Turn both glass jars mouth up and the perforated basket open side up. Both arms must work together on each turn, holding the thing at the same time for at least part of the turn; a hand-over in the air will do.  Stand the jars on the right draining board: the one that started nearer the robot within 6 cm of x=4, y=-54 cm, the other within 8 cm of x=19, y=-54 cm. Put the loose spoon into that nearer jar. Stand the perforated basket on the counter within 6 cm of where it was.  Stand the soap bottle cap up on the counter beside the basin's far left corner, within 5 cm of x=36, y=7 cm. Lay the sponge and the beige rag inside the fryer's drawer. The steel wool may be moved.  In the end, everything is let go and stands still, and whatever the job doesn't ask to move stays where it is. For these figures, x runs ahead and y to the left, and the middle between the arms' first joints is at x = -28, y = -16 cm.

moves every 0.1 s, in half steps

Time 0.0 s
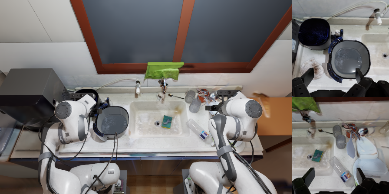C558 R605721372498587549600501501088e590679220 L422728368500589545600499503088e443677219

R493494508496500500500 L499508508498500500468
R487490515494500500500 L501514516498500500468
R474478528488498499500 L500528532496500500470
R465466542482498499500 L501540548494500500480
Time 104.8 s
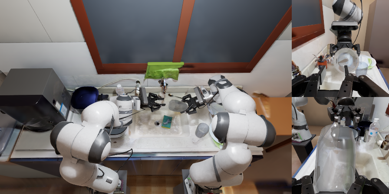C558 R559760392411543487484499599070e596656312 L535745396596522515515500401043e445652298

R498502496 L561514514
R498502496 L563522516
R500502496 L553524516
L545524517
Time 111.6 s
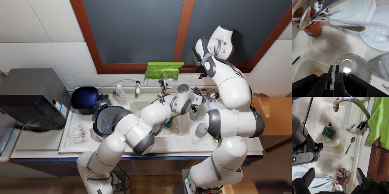C558 R588723436482598498481499598088e591659319 L594785405540591513536498407008e490682319

R501518518 L569568525499500512492
R501516516 L553558522501502510492
R499512512 L545554519501502510492
R497506510 L537550516501502510492
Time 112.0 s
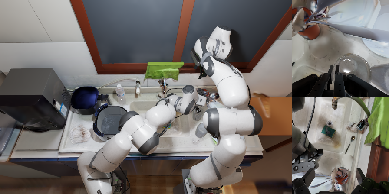C558 R589725438483598497480500598088e591660322 L601790408538591513537498407008e496690321

R498500504 L531546514501502510492
L525546510501502508492
R500496498 L518546507501504508492
L514546505501504508492
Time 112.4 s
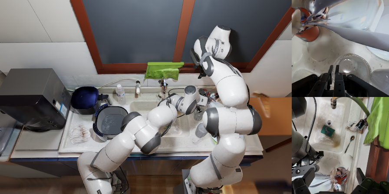C558 R588725439483599497480500598088e591660322 L604793409538591513537498407008e498695323

L510544503501504508492
L508544503501504508492
R500500496 L506544502501502508492
R500500496 L506538502501502508492
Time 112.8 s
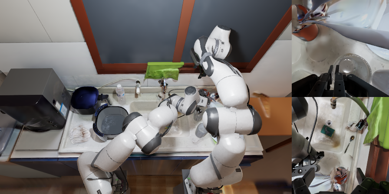C558 R588725439483599497480500598088e591660322 L605796409538592513537498407008e498696323

R500500496 L506532502501502508492
R500500496 L506528502502504506524
R500500496 L504524500502504506524
R500500496 L504524500502504506523
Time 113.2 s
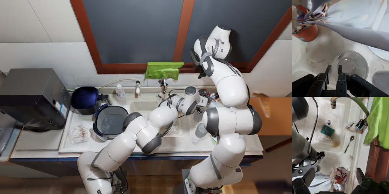C558 R588725439483599497480499598088e591660322 L605796409538592513537498407023e499697323

R500500496 L500528498501504508513
R500500496 L500530498501502508500
R500500496 L500526498500502506500
L502516498
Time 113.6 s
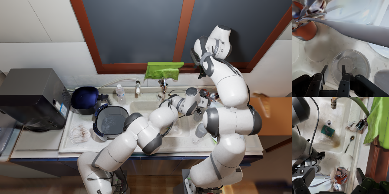C558 R588725439483599497480499598088e591660322 L605799409536592513536499407032e499699324

L500506500
hold
L498494500
L498494500
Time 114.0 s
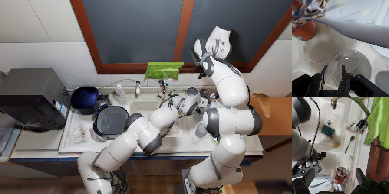C558 R588725438483599497480499598088e591660322 L605800409535593513535500407032e500700324

L498498498
L498498498
L496500498
L496500498
L498500498
L498500498
L498482498
L498464498
L491440491500498500500
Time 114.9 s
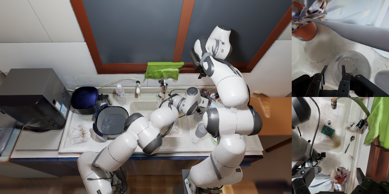C558 R588725438483599497480499598088e591660322 L606798410535593513536500407032e500699323

L485422487498496502500
L466432472498490504500
L449452455496484504500
L434474441494482506500
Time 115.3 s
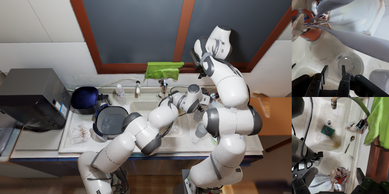C558 R588725438483599497480499598088e591660322 L603789408533593514541499409032e498693321

L424488435494480506500
L422490435494478506540
L422488437496478504540
L424486437496478504540
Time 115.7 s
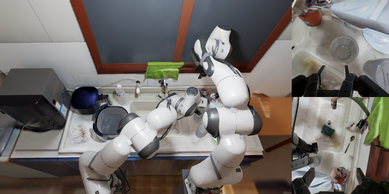C558 R588725438483599497480499598088e591660322 L594789400528595513550497414049e495684315

L424484437498478502540
L424486439498478502535
L426490443498478502526
L427498451498476502517
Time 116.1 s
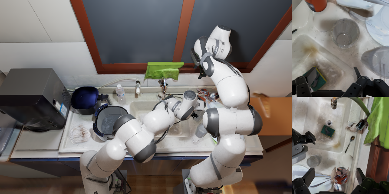C558 R588725438483599497480499598088e591660322 L585788393523596514560497420085e491676309

L429504457498476502508
L430514467496474502500
L431520475496474502500
L435528486498472502500
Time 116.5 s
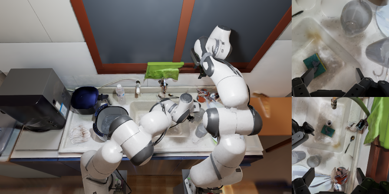C558 R588725438483599497480499598088e591660322 L575792389518598513571496430089e488673307

L436534494498472502500
L440538498498470502500
L442540500498470502500
L446540502498470502500
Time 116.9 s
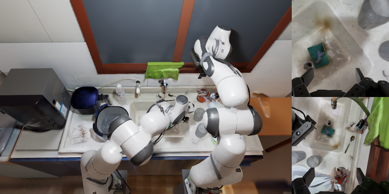C558 R588725438483599497480499598088e591660322 L564798389512599512581497442089e488672306

L448544503498472502500
L451548507498472502500
L453552509498472502500
L461554515498472502500
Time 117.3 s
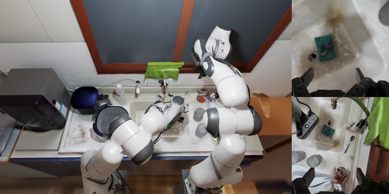C558 R588725438483599497480499598088e591660322 L556804389507599510588499453089e488673307

L467556520498474500500
L474558526498478500500
L480562533498480498500
L489564541498482496500
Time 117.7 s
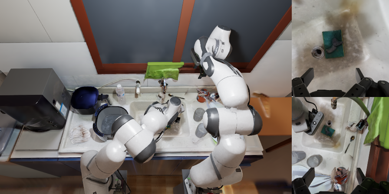C558 R588725438483599497480499598088e591660322 L548813391501600508594502465089e491677310

L501564550500486496500
L510562555500488494500
L517558551500490494500
L521552543501492492500
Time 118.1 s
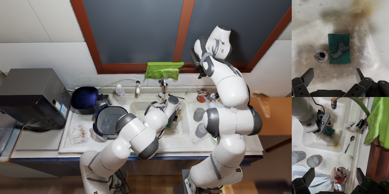C558 R588725438483599497480499598088e591660322 L545820397499600507596503471089e494682314

L524538532501496492500
L526532528501496492500
L526526524501496492500
L525526522501496492500
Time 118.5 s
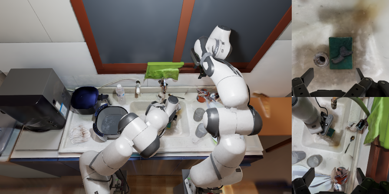C558 R588725438483599497480499598088e591660322 L545824400498600507596504472089e496686317

L521526521501496492500
L519526519499496492500
L519526519499496492500
L521524519499498492500
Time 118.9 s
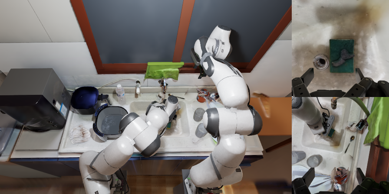C558 R588725438483599497480499598088e591660322 L545827402498600507596504474089e496688318

L521520515499498492500
L521514511499498492500
L522510507499498492500
L522508505499500492500
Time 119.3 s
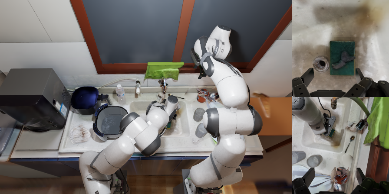C558 R588725438483599497480499598088e591660322 L545828403498600507597504474089e497690319

L520508503499500492500
L520508503499500492500
L516508505498500494500
L510506507
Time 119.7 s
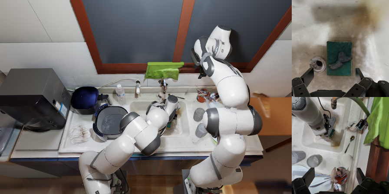C558 R588725438483599497480499598088e591660322 L547829403500600506597501475089e497690320

L506504506
L504502504
hold
hold
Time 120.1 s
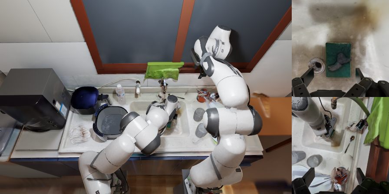C558 R588725438483599497480499598088e591660322 L548829404501600506597500475089e497691321

hold
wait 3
L502512498
L506522498
L508544499502502500500
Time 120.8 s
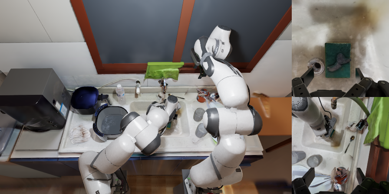C558 R588725438483599497480499598088e591660322 L548830403501600506597500474089e497692321

L510562501
L510570505
L507568509
L505554510
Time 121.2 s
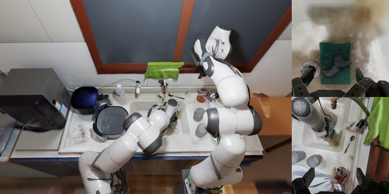C558 R588725438483599497480499598088e591660322 L549839403501600507596501473089e499697322

L505542512
L505532510
L507526509
L507522509
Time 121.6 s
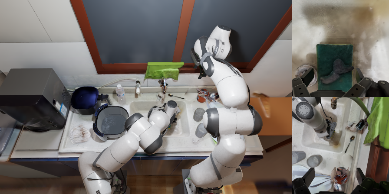C558 R588725438483599497480499598088e591660322 L549845404501600507596501474089e500702324

L506520506
L506516506
L504516504
L504516504
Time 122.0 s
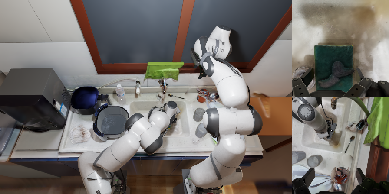C558 R588725438483599497480499598088e591660322 L549848404501600507596501474089e501704325

L504514504
L504510504
L504506504
L504502504
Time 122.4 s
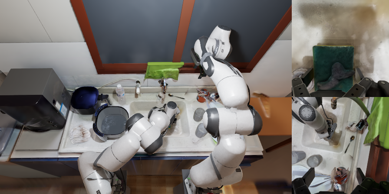C558 R588725438483599497480499598088e591660322 L549849404501600507596501474089e501705326

L504500502
hold
hold
L500502500498500500460
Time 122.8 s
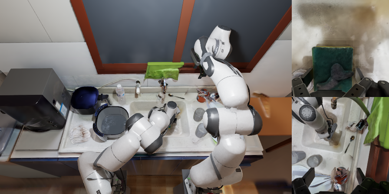C558 R588725438483599497480499598088e591660322 L550849404502600507596500474087e501706326

L500502500498500500460
L498502500498500500460
L498502498500500500460
L496504496498500502460
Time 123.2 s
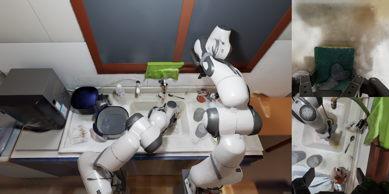C558 R588725439483599497480499598088e591660322 L550849405502600507596500473070e501706326

L496504496498500502460
L496504496498500502460
L496504496
L496504496
L496504496
L496504496
L496502496
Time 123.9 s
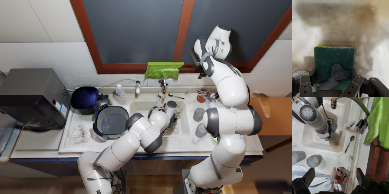C558 R588725439483599497480499598088e591660322 L550849405502600507596500474070e501706326

L496502496
L496502496
L498502496
L498502498
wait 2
L498480496
L496458494
L493432480
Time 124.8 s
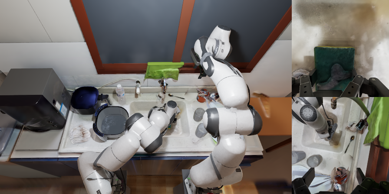C558 R588725439483599497480499598088e591660322 L550849404502600506596500474070e500705326

L488406465
L483384455
L483394461
L473388460
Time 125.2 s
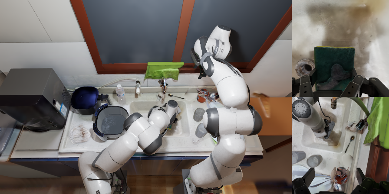C558 R588725439483599497480499598088e591660322 L550840400502600505596499473070e499697323

L462386461
L454380461
L462398467
L456396471
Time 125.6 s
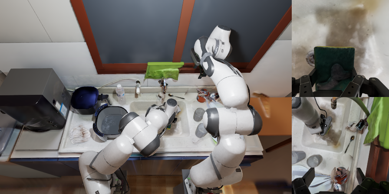C558 R588725439483599497480499598088e591660322 L546829396502600505596500472070e495687318

L450392475
L441386476
L451400479
L449398477
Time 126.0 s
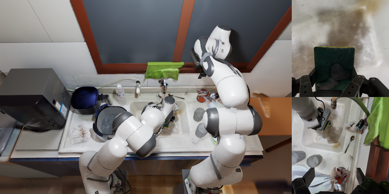C558 R588725439483599497480499598088e591660322 L540819394501600505596500472070e490678314

L448396474
L442392474
L436386474504496498490
L430386471504496496490
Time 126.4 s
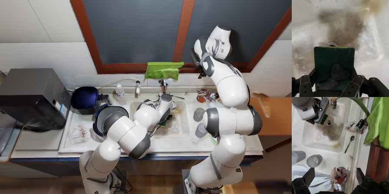C558 R588725439483599497480499598088e591660322 L533808393500600505596501472070e483670311

L440400472504496496490
L434408470502498496490
L430414469
L426424473
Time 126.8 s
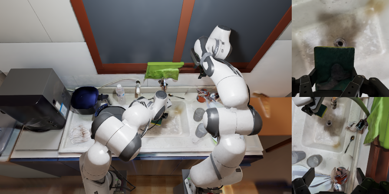C558 R588725439483599497480499598088e591660322 L523799391500600505596502472070e473663307

L423430475504496496490
L423436475504496494490
L423440475502496494490
L425444475502498494490
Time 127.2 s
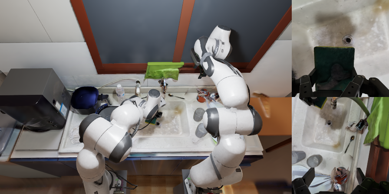C558 R588725439483599497480499598088e591660322 L514793390499600506596502472070e465658304

L425444477502498494490
L425444479502498494490
L425444479503498492490
L425444479503498492490
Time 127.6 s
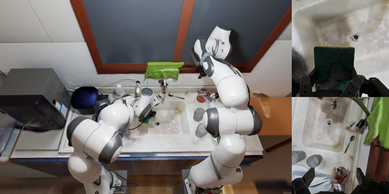C558 R588725439483599497480499598088e591660322 L503789389499600505596503473070e456655301

L425446479503498492490
L427448479505500492490
L427452479505500492490
L427456479505500492490
